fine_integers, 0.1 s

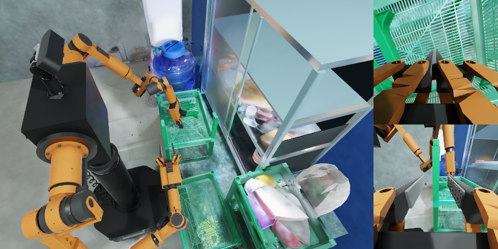R 316 -78 342, 9 100 0, 100 -9 1, 47. L 432 101 230, 18 -7 -98, -37 -93 0, 0. Camera 271 -599 1195, 16 58 -80, 96 -27 0
31621,-7752,34193,-12726,-11727,-12784,4653,43179,10115,23030,30392,-5751,2974,0

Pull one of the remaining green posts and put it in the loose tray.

31624,-7769,33956,-12794,-11690,-12663,4799,43183,9979,23148,30342,-5747,2939,38
